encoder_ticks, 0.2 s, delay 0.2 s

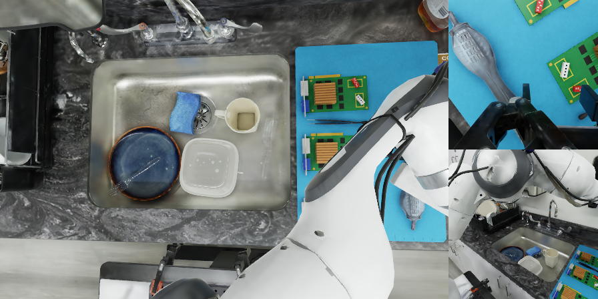R joints -19 40 -34 -83 26 103 -29, 482 -442 93, -10 20 -97, 50 86 13, 58. Camera 444 -185 865, 8 13 -99, 2 -99 -13
1832,2500,1665,1101,2340,3223,1716,58

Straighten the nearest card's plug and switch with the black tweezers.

1795,2580,1669,1221,2401,3086,1949,58
